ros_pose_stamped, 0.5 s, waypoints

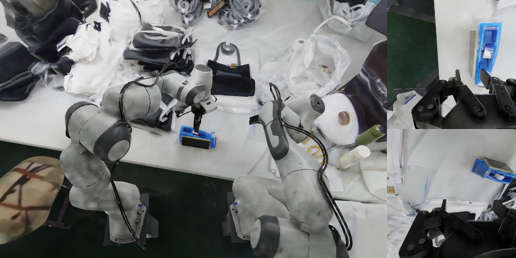R 335 -337 290, 29 31 -90, -10 95 29, 87. L 361 -53 208, -27 6 -96, 94 -18 -28, 44. Camera -186 -25 1231, 47 -1 -88, -2 -100 0
right_pose: {position: {x: 0.3355, y: -0.3368, z: 0.2902}, orientation: {x: -0.028, y: 0.975, z: 0.155, w: 0.154}}
right_gripper: {position: 0.0870}
left_pose: {position: {x: 0.3612, y: -0.0527, z: 0.2082}, orientation: {x: -0.764, y: -0.630, z: 0.084, w: 0.111}}
left_gripper: {position: 0.0436}

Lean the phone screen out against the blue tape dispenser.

right_pose: {position: {x: 0.3354, y: -0.3368, z: 0.2902}, orientation: {x: -0.028, y: 0.976, z: 0.155, w: 0.154}}
right_gripper: {position: 0.0876}
left_pose: {position: {x: 0.3629, y: -0.0545, z: 0.2070}, orientation: {x: -0.764, y: -0.630, z: 0.084, w: 0.109}}
left_gripper: {position: 0.0434}
